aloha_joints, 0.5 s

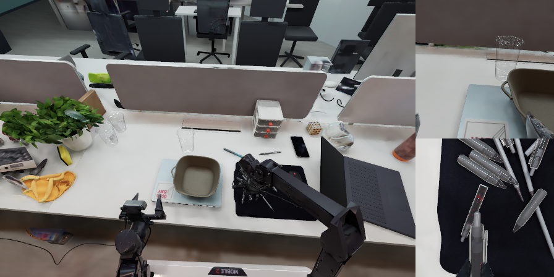R joints 33 105 86 -60 7 29, 327 -101 92, 19 1 -98, 9 -100 1, 9. L joints 6 2 1 2 7 -5, 251 309 165, 100 0 -4, 0 -100 7, 86. Camera -43 72 859, 66 2 -75, 4 -100 1
[0.110, 0.037, 0.011, 0.028, 0.117, -0.091, 1.00, 0.584, 1.832, 1.500, -1.053, 0.119, 0.504, 0.10]

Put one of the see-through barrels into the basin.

[0.110, 0.037, 0.011, 0.028, 0.117, -0.091, 1.00, 0.784, 1.898, 1.787, -1.151, 0.178, 0.468, 0.00]
